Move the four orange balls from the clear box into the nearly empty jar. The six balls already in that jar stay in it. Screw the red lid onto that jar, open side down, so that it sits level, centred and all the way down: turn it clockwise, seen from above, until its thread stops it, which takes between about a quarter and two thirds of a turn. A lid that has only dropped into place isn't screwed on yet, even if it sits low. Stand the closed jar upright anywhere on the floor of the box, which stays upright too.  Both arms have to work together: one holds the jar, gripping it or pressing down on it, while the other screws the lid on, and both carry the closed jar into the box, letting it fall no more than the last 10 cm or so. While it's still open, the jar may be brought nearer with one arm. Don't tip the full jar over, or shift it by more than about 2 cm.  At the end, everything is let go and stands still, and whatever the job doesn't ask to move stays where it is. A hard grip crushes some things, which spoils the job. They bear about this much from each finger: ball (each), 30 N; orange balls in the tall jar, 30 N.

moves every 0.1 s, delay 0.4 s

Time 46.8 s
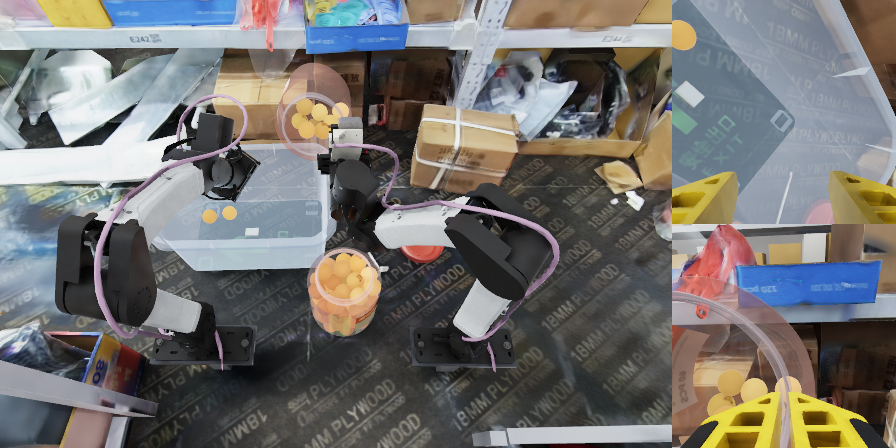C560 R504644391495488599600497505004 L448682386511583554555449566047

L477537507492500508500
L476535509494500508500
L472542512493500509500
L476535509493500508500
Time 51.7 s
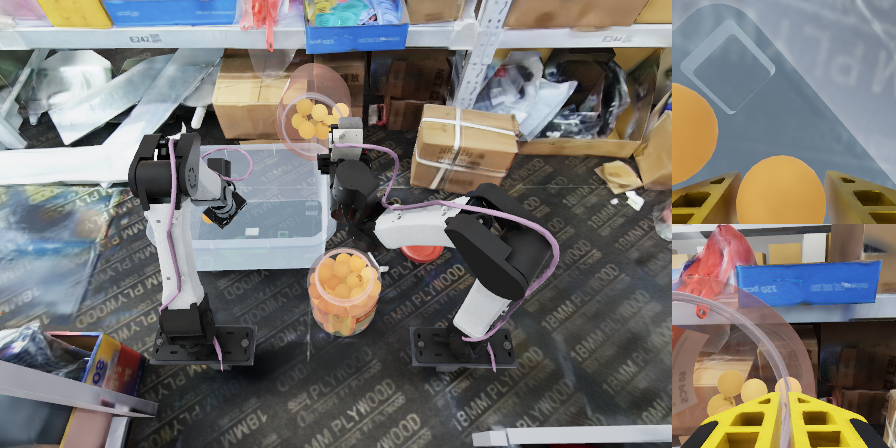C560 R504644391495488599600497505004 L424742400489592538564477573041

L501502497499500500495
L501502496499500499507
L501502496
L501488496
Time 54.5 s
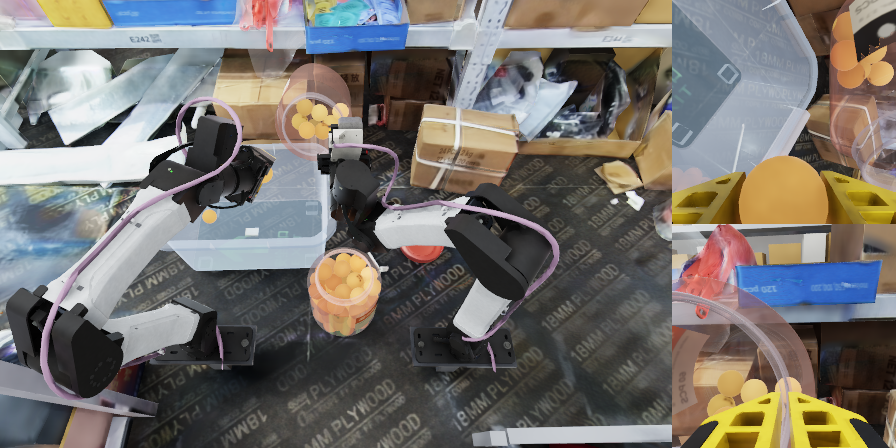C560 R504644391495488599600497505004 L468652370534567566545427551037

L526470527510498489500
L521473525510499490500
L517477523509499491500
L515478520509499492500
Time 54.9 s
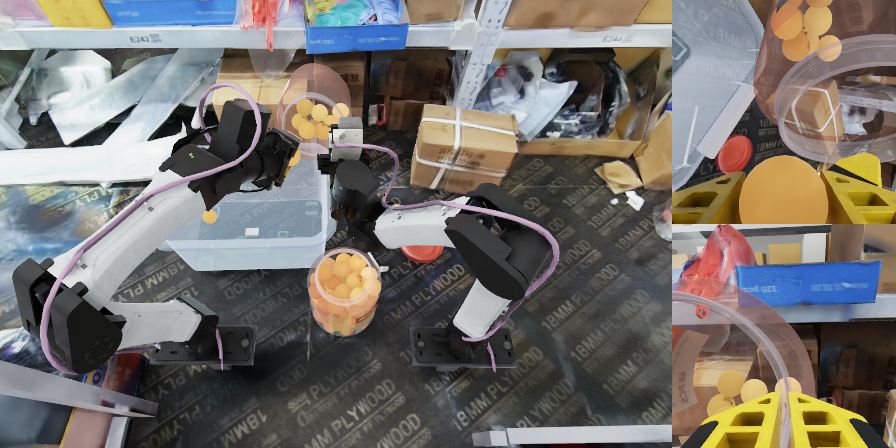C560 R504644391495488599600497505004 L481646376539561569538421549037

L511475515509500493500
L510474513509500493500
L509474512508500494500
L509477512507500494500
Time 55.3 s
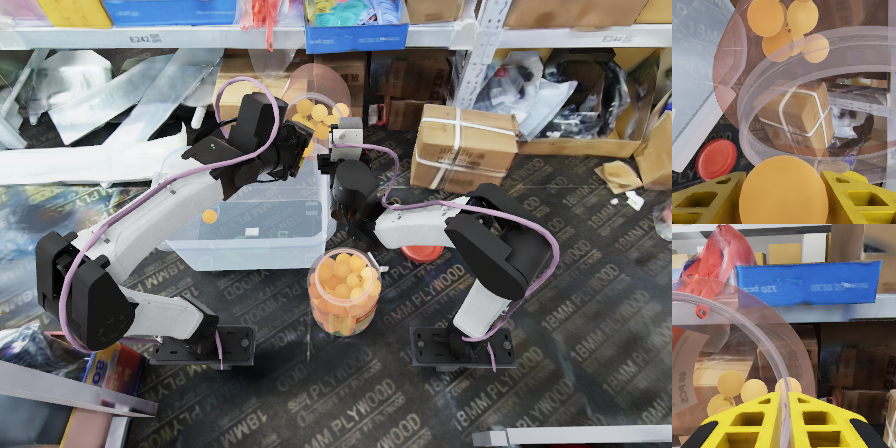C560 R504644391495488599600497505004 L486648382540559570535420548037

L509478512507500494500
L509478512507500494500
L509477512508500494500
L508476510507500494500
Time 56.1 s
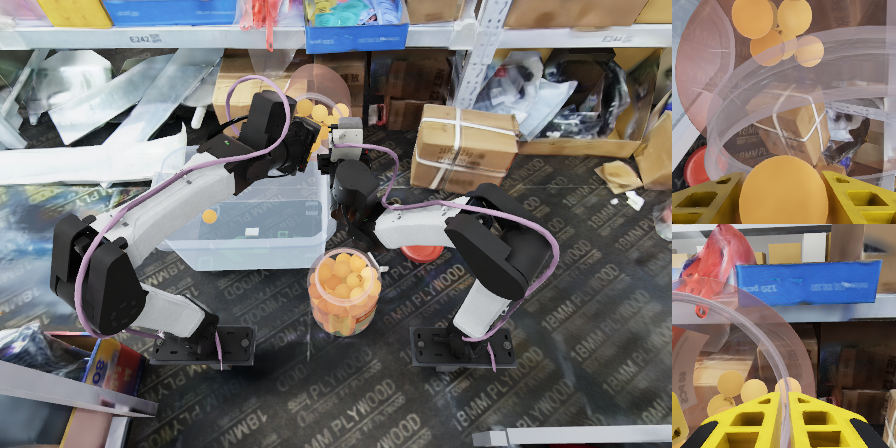C560 R504644391495488599600497505004 L488649386541557571534418547037

L504476505506500495500
L504478504506501495500
L503484503504501497500
L502491500502501498500
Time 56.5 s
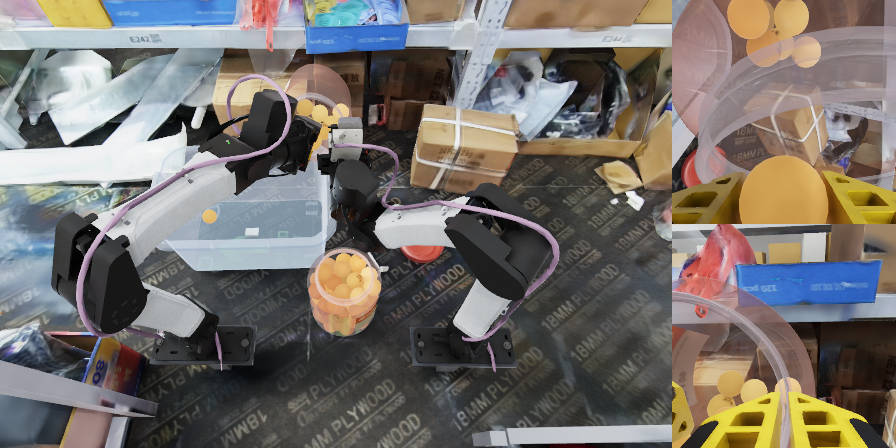C560 R504644391495488599600497505003 L489649387541557571533418546037

L501494499
L501497498
L501499498
L501499498
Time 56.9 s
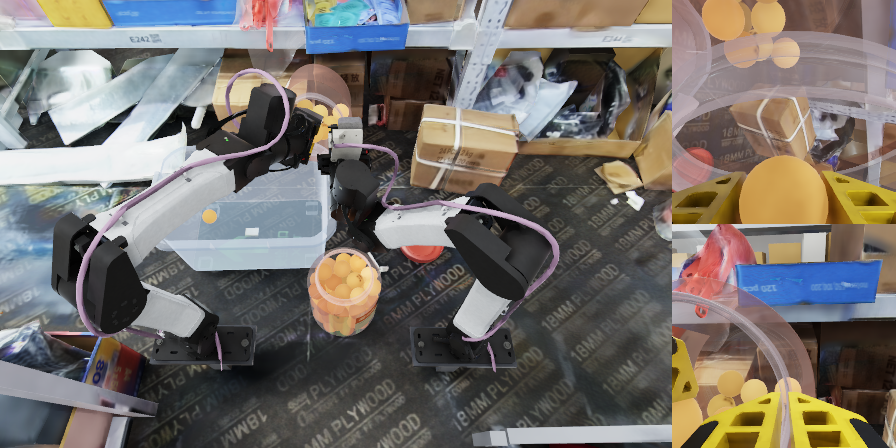C560 R504644391495488599600497505004 L490644388542552574531415543037

L500499498
hold
hold
hold
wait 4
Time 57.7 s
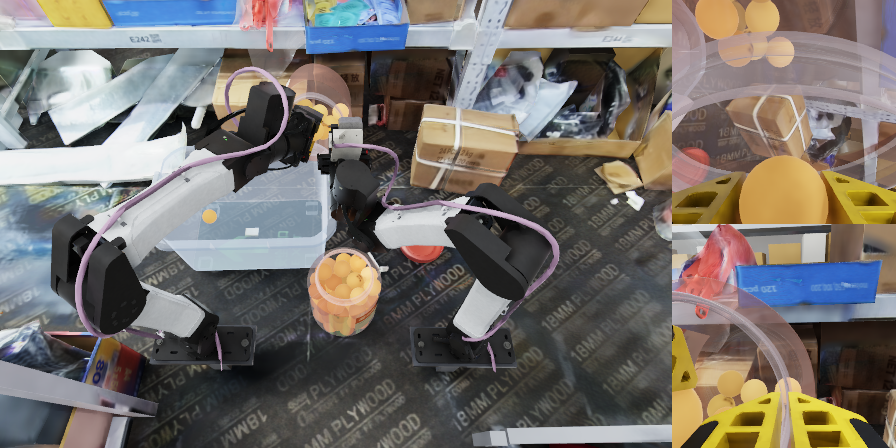C560 R504644391495488599600497505004 L490643388543552574530414542037

hold
L499502500500500500514
L499502500500500500509
L500502500500500500505
hold
L500502500
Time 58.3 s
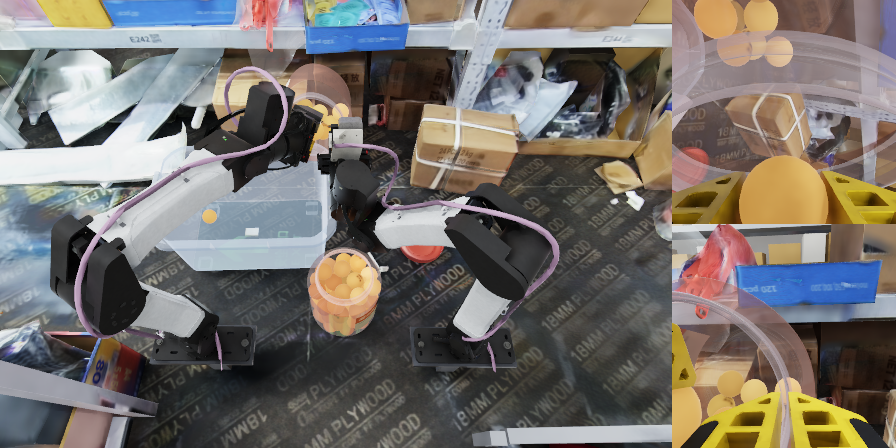C560 R504644391495488599600497505004 L490643388543552574530414542042

L499502500
L500502500
hold
hold
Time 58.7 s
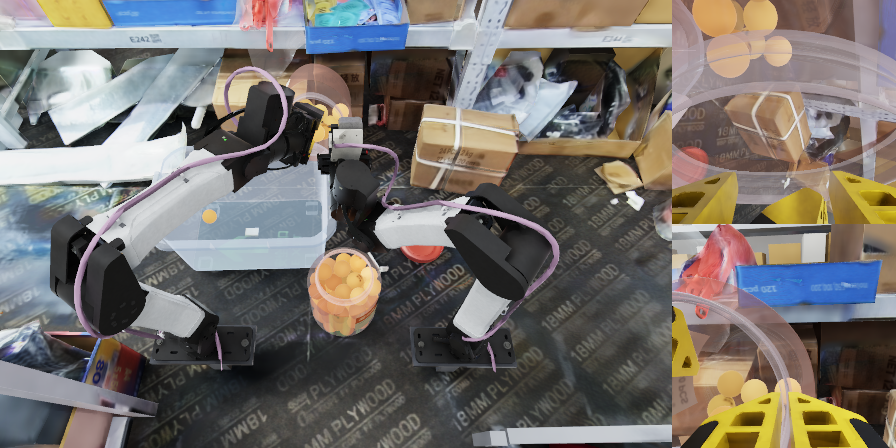C560 R504644391495488599600497505004 L490643388543551574530414542047

hold
hold
L493493489
L487486478
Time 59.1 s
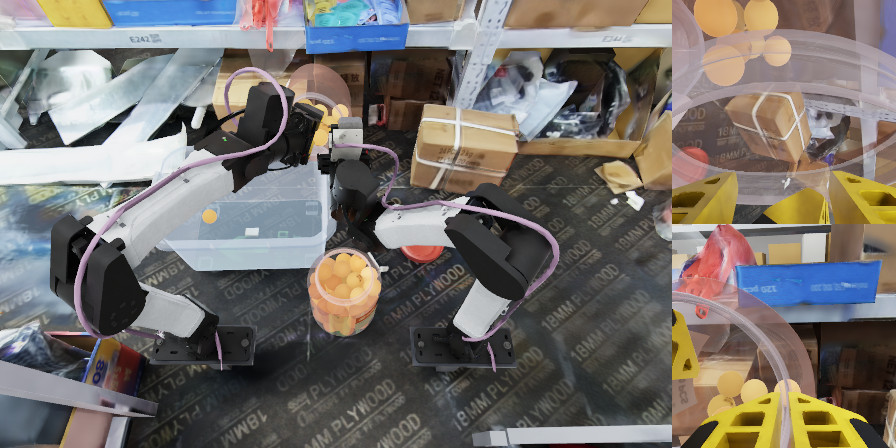C560 R504644391495488599600497505004 L490643388543551574530414542047

L475486470499499503500
L467492467497499506500
L465504469494499509500
L462523477492498514500
L459535484490497517500
L457541487490498519500
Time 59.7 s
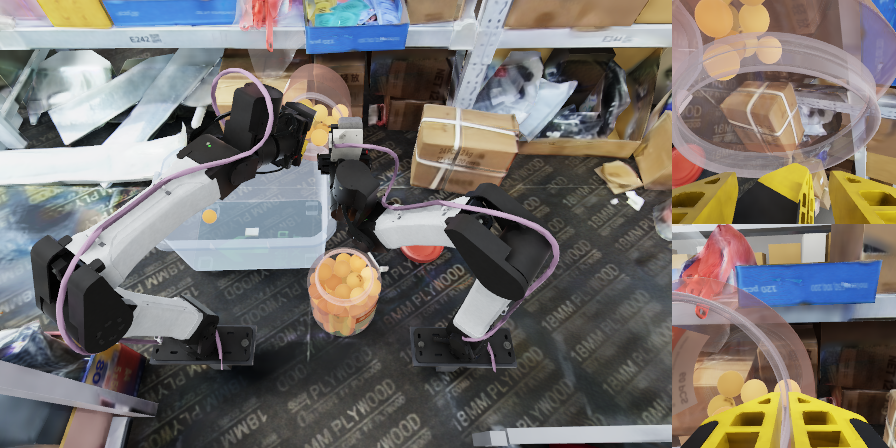C560 R504644391495488599600497505004 L485635380544547576528412538047

L467532490492499516500
L469530492493499516500
L469531494493499517500
L463537497492498519500
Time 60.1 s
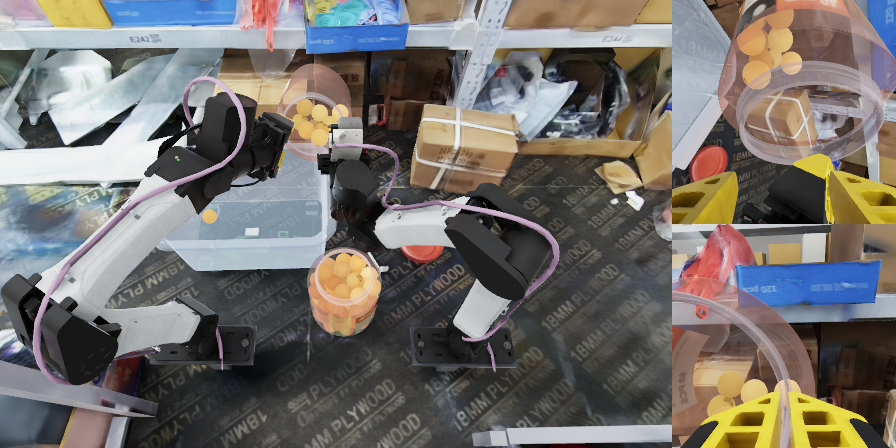C560 R504644391495488599600497505004 L473640375536556575536418544047

L470530497494498516500
L471530500494498517500
L471531503494498518500
L466536506493497520500
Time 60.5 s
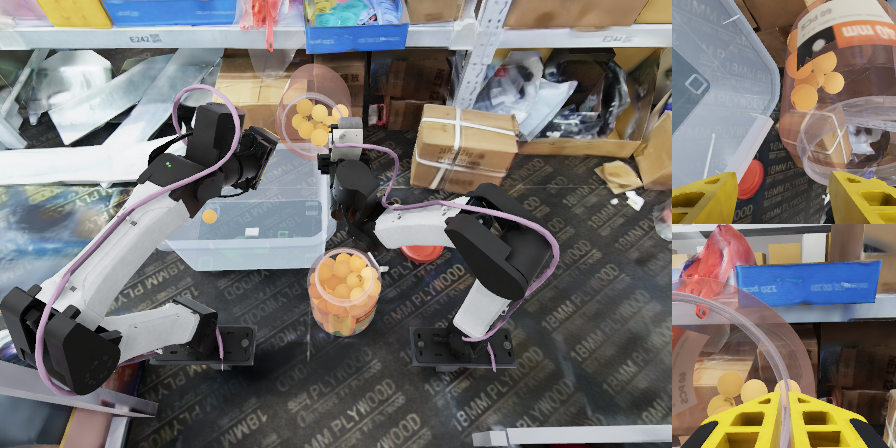C560 R504644391495488599600497505004 L464649374527564572545425549047

L465541510492497522500
L467543512492497522500
L469539514494497522500
L469537515495496522500
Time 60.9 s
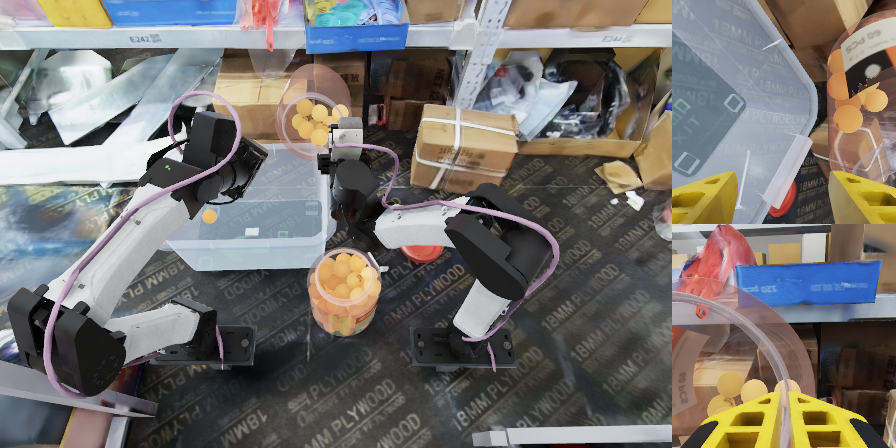C560 R504644391495488599600497505004 L457657375517569570554434553047

L467535517495496522500
L467534517495496521500
L466535516495496522500
L466536515495496522500
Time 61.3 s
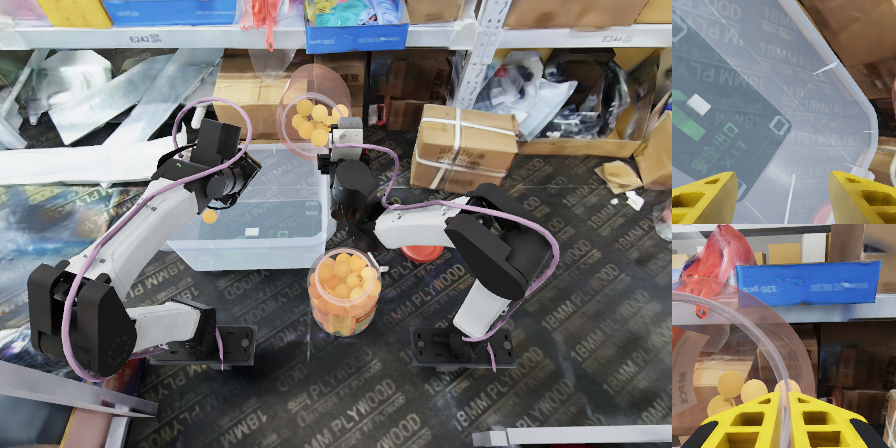C560 R504644391495488599600497505004 L449670378502577564564450558047

L467535515495496522500
L465534515495496522500
L464533515496496521500
L463534515496496521500
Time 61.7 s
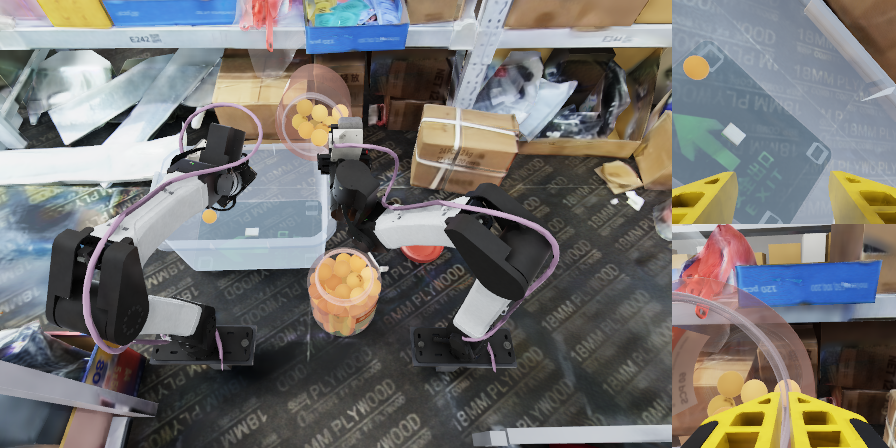C560 R504644391495488599600497505004 L441682383486579560570465562047

L470526511497496517500
L471525511497497516500
L469526511497497516500
L465533512496496517500
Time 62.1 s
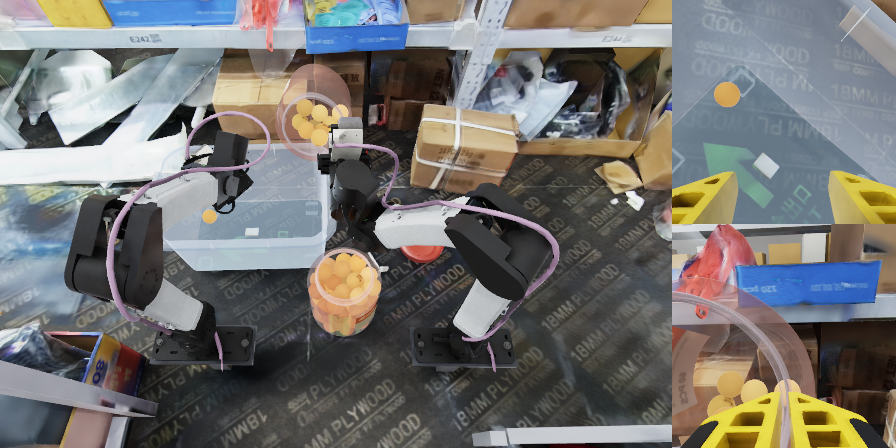C560 R504644391495488599600497505004 L433693387471578556573480566047

L470529507495497514500
L470527507496497513500
L470524508497498512500
L469527508497497512500
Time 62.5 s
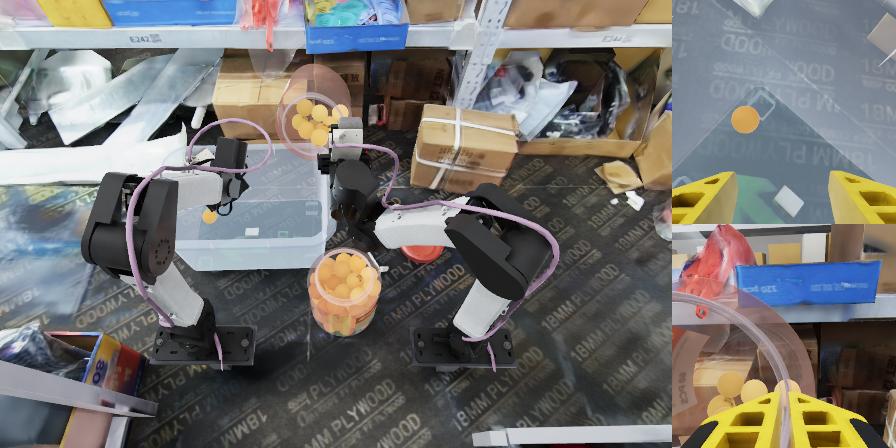C560 R504644391495488599600497505004 L426702391461575553573490568047

L472527506496498512500
L479518504497498510500
L482514503498498509500
L483511503498498508500
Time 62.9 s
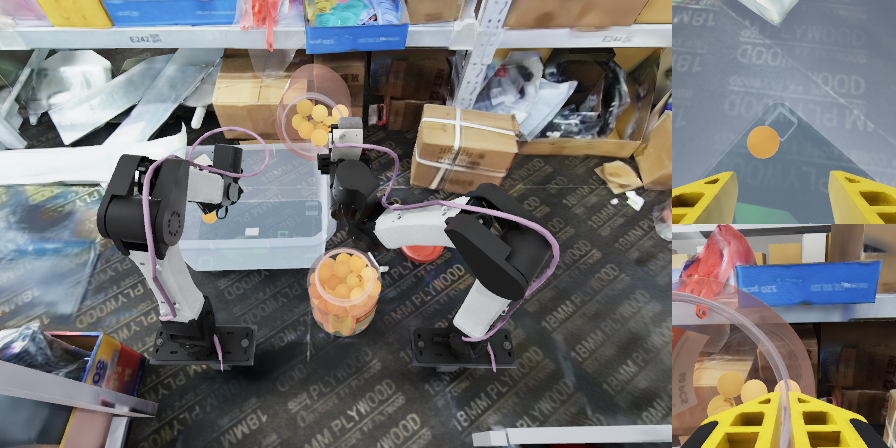C560 R504644391495488599600497505004 L419711394454573551572498569047

L482513501497498507500
L483514500496498506500
L485512500496498506500
L487511500496498506500
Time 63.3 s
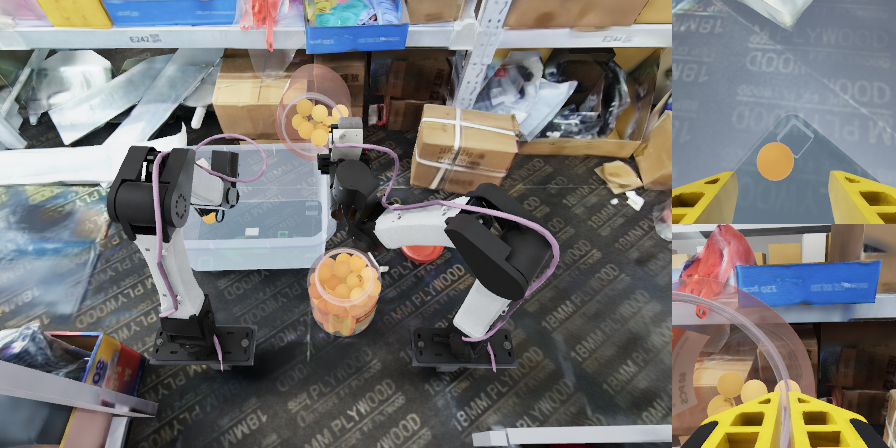C560 R504644391495488599600497505004 L415715396450570551572502569047

L487511501497498506500
L486511502497497506500
L487509501497497505500
L490506501497497505500
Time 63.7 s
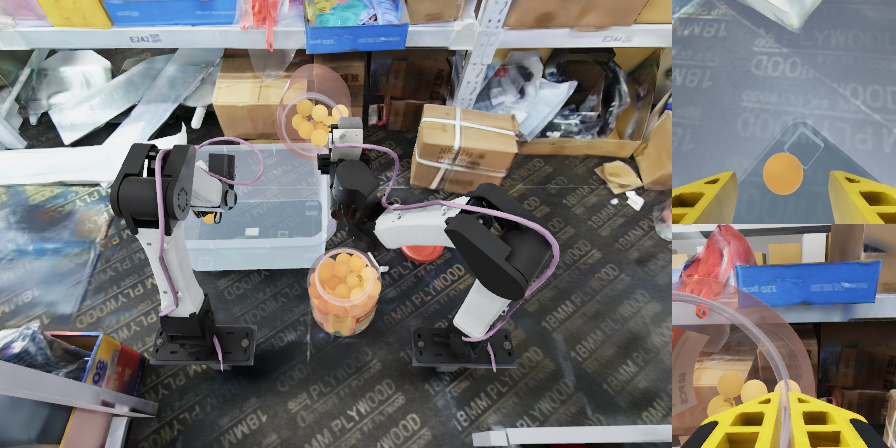C560 R504644391495488599600497505004 L412718396448569550572504569047

L492504500498498504500
L492504499498498504500
L493505498497498504500
L492506497496498504500
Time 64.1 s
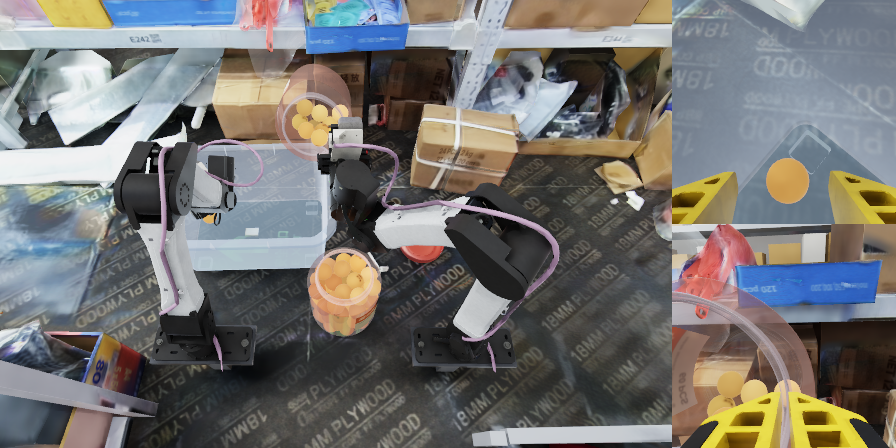C560 R504644391495488599600497505004 L411720397447569549572506569047

L493505497496498503500
L495503497497498502500
L498502497
L500502497
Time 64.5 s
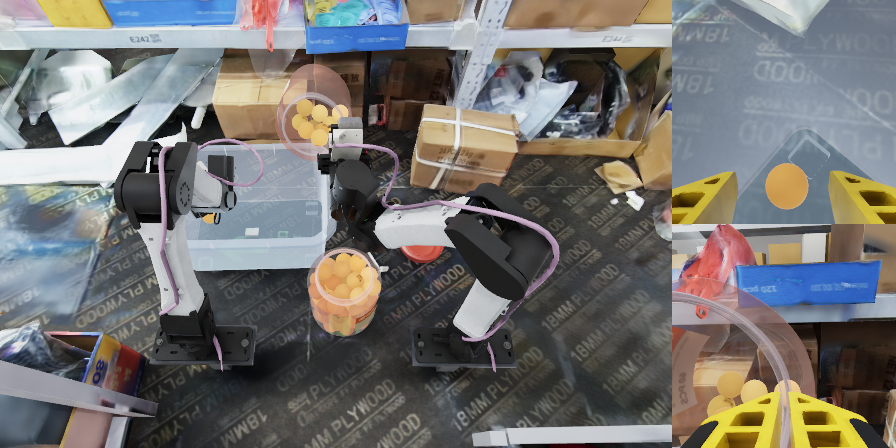C560 R504644391495488599600497505004 L410721398445568549572507569047

L500502497
L501501498
hold
hold
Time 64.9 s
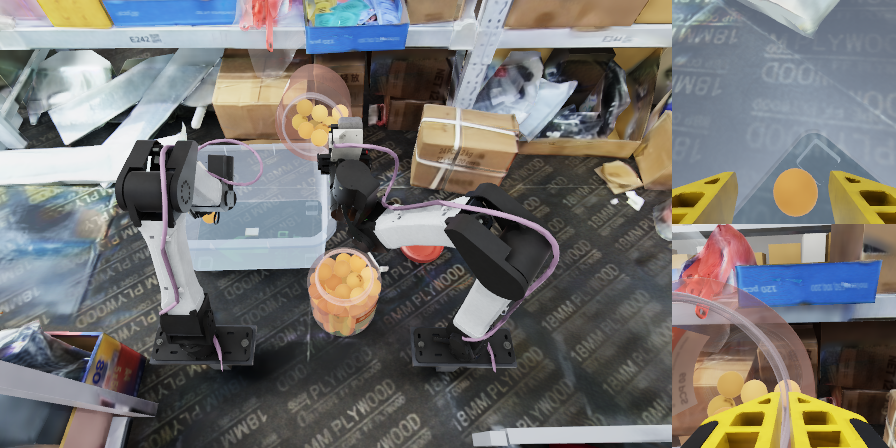C560 R504644391495488599600497505004 L409721397443567547570510570047

hold
hold
L501513501
L501526501
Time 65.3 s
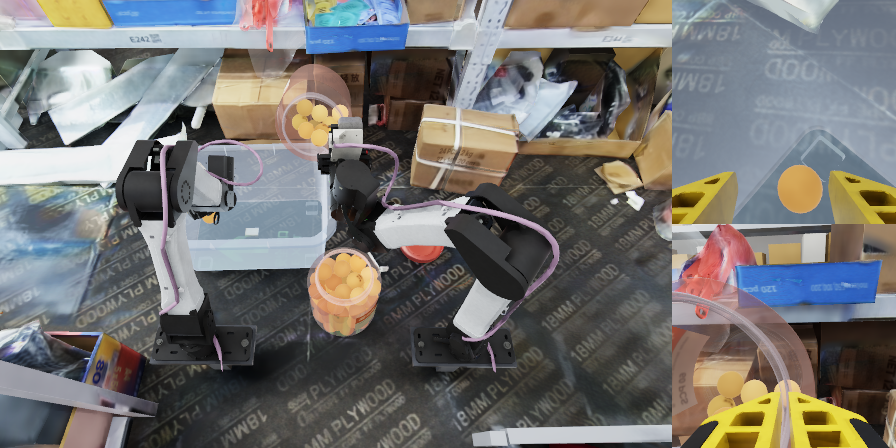C560 R504644391495488599600497505004 L408721397443568546570511570047

L501539501
L501542503
L501529507505500500500
L501521511507500499500
L501517512507500499500
